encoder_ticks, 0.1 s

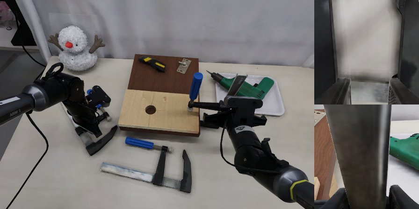R joints 20 94 -38 33 -29 -21, 419 -212 166, 90 4 -44, 5 -100 0, 29. L joints -14 112 -73 0 57 30, 347 218 70, -2 1 -100, -68 -74 1, 29. Camera 90 -34 664, 53 6 -85, 11 -99 0
2278,3114,1620,2427,1718,1804,29,1888,3323,1223,2049,2692,2384,29

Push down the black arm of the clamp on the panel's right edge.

2278,3158,1657,2367,1642,1877,28,1888,3323,1223,2049,2692,2384,28
